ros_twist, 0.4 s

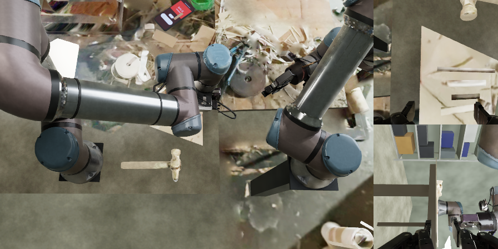R 282 -261 308, -55 84 1, 0 -2 100, 36. L 211 15 367, 0 19 -98, -2 98 19, 88. Camera -180 26 1357, 30 1 -95, 2 -100 0

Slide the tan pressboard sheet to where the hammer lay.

right_twist: {linear: {x: 0.000, y: 0.000, z: 0.000}, angular: {x: 0.00, y: 0.00, z: 0.00}}
right_gripper: {position: 0.035}
left_twist: {linear: {x: 0.021, y: -0.004, z: 0.028}, angular: {x: 0.00, y: 0.00, z: 0.00}}
left_gripper: {position: 0.088}
